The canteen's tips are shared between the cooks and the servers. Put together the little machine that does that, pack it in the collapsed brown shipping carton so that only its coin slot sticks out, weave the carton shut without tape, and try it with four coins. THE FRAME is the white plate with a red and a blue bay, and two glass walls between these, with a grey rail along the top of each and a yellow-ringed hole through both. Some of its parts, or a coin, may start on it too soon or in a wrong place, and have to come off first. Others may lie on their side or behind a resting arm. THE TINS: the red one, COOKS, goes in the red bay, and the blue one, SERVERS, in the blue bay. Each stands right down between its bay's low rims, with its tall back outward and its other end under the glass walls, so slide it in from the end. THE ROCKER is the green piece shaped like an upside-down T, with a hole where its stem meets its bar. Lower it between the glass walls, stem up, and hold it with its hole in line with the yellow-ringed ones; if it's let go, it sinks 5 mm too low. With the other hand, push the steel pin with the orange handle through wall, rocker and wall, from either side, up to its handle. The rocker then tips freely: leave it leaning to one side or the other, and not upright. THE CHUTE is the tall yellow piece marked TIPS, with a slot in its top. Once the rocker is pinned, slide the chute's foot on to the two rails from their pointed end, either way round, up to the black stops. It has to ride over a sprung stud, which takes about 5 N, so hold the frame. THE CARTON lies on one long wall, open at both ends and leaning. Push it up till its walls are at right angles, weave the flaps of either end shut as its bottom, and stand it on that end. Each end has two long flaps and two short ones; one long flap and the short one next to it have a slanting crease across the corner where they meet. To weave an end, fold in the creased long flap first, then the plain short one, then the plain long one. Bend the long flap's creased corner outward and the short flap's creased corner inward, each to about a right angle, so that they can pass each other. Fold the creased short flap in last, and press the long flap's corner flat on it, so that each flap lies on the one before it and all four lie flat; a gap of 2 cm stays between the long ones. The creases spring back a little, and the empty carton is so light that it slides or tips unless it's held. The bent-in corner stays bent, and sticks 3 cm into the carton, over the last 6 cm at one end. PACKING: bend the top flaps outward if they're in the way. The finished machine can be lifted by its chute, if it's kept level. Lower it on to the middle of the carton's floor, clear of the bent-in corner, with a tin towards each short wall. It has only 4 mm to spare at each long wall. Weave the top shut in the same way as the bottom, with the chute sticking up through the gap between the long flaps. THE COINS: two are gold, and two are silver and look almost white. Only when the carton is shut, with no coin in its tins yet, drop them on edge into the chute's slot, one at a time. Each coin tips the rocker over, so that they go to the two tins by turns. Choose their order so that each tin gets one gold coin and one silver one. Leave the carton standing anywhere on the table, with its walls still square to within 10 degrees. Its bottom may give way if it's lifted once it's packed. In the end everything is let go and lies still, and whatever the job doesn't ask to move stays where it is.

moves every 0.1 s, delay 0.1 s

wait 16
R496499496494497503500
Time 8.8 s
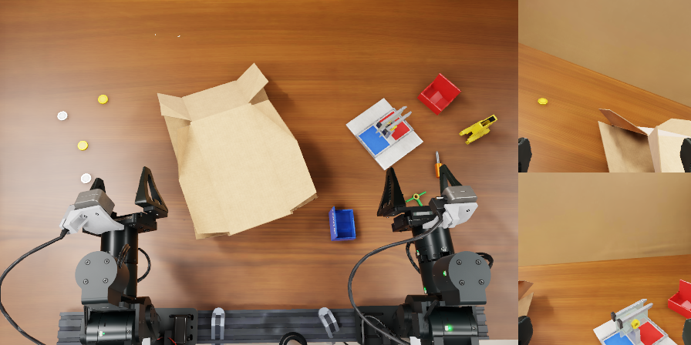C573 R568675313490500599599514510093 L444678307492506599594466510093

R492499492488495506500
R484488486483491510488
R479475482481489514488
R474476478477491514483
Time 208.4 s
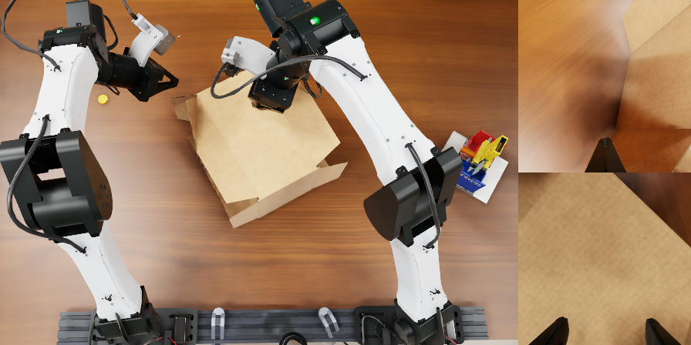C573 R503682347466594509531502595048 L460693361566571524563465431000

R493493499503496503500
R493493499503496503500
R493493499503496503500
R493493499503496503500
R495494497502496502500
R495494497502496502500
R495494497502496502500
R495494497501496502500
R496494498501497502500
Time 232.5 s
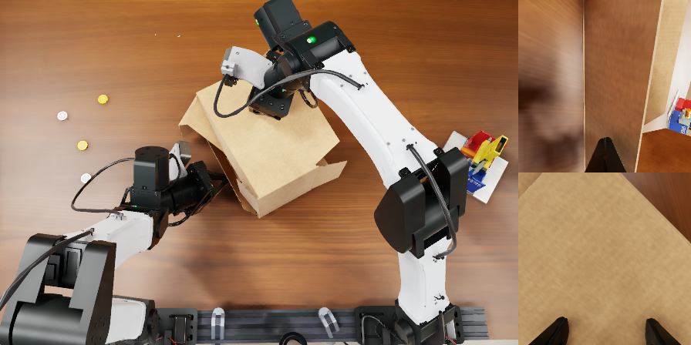C573 R501688349463592515529496596048 L486714318568557545549418530000

R499513493496498499500 L511498503
R500513492495498499500 L505499501
R500513493495499499500 L505499500
R499513493496499499500 L505499500
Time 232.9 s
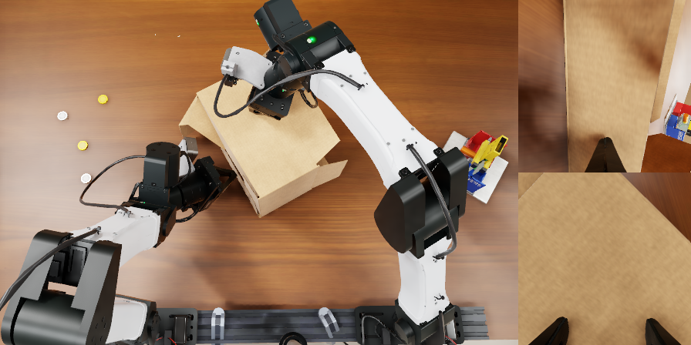C573 R501688349463592515529496596048 L489713320568558545548419532000

R499513493495498499500 L505499500
R500513493495499499500 L505499500
R499513493496499499500 L505499500
R499513493496498499500 L504499500
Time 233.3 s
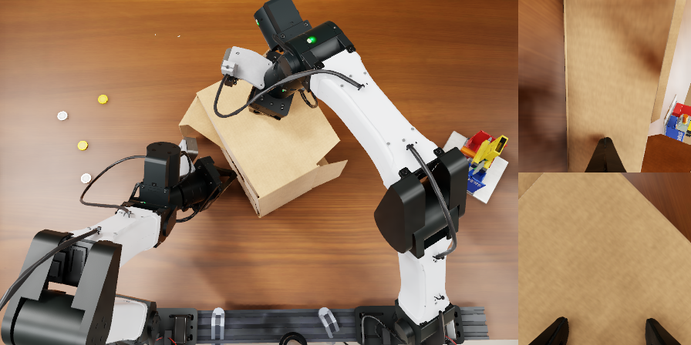C573 R501688349463592515529496596048 L489713320567558546548419533000

R500513492495498499500 L503499500
R500513492495499499500 L502499499
R500513493495499499500 L502499499
R500513492495499499500 L502499499
R500513492495499499500 L502499499
R500513492495499499500 L502499499
R500513492495499499500 L502499499
R500513492495499499500 L502499499
R500513492495499499500
R500513492495498499500
R500513492495499499500
R500513493496499499500
R500513493495499499500 L497486498502501499500
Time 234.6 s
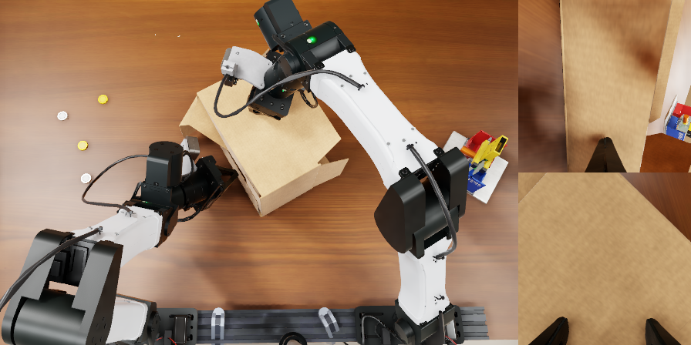C573 R501688349463592515529496596048 L490713320567558546548419532000

R500513493495499499500 L493473496504500499500
R500513493495499499500 L486464492505500499500
R499513493496499499500 L479465491505499499500
R500513493495499499500 L475459489504497499500
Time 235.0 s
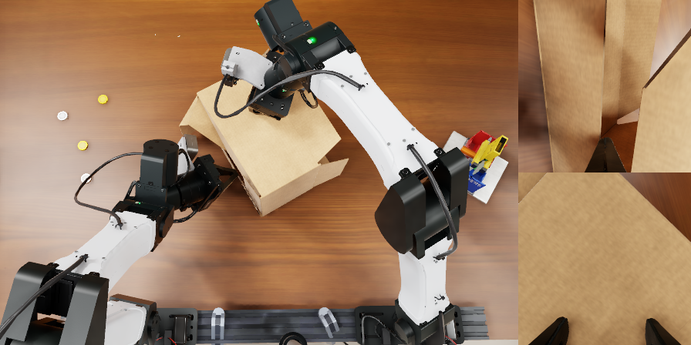C573 R501688349463591515529496596048 L489705318569556545547417531000

R500513493495499499500 L474452487503496500500
R500513493495499499500 L475438488505495499500
R500513493495499499500 L474432490506494499500
R500513493495499499500 L475440492504494499500
